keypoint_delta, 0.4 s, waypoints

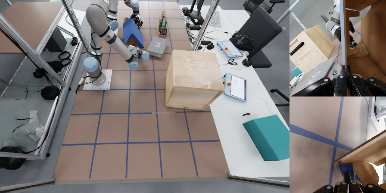R -69 938 1088, -29 53 80, -18 -85 50, 0. L -54 864 1381, 12 5 -99, -79 61 -7, 4. Camera 993, 2 87 49, 100 -2 0

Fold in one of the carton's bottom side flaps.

R484484516499499501499499501 L500500500504497500496503500
